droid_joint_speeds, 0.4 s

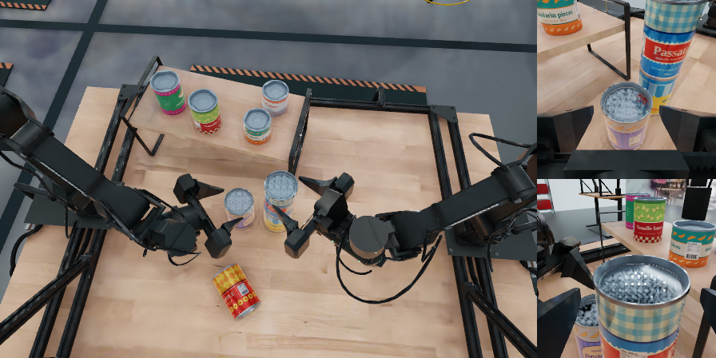R joints 20 100 47 39 55 11, -7 -14 193, 59 80 -14, 80 -60 1, 79. L joints -23 85 33 4 -52 138, -6 117 109, 54 -70 -47, -79 -61 0, 79. Camera -283 20 810, 45 2 -89, 7 -100 2

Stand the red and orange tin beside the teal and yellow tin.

[0.16, -0.14, 0.81, -1.71, -0.14, 0.79, 0.00, -0.12, -0.25, -0.01, -0.37, -0.08, -0.16, 0.00]
